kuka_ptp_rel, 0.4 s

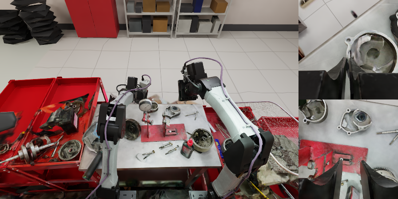R joints 16 99 101 -51 1 8, 419 -109 249, 62 16 -77, 16 -98 -8, 28. L joints -7 130 101 -20 29 15, 540 85 70, 50 -55 -67, -60 -78 19, 5. Camera -93 64 829, 65 0 -76, 0 -100 0

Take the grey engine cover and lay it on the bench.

R: PTP_REL {A1 -3.00, A2 -7.41, A3 -4.48, A4 -4.24, A5 -3.65, A6 -3.29}
R: GRIP(28.5)
L: PTP_REL {A1 1.11, A2 0.62, A3 -4.90, A4 3.59, A5 3.65, A6 4.57}
L: GRIP(0.0)
